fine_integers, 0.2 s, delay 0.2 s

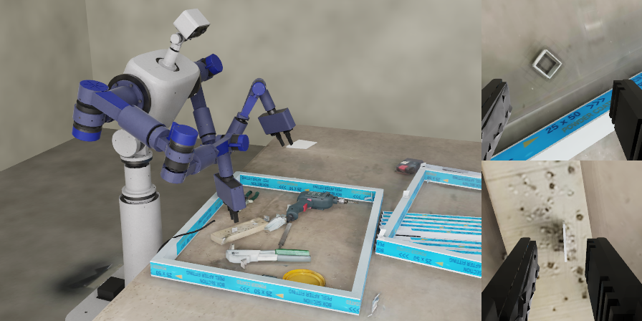R 435 -136 77, 12 12 -99, 73 -68 0, 19. L 451 431 178, 41 15 -90, 88 -34 34, 40. Base. Camera 1037 -1618 871, -34 87 -34, 93 36 0
43495,-13607,7678,-28184,-12202,-2354,1854,45066,43098,17782,23908,17287,6441,4013,0,0,0

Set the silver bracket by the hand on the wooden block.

44150,-10993,10701,-28538,-11060,-2676,1757,45018,43154,17781,23909,17301,6435,3972,0,1,24
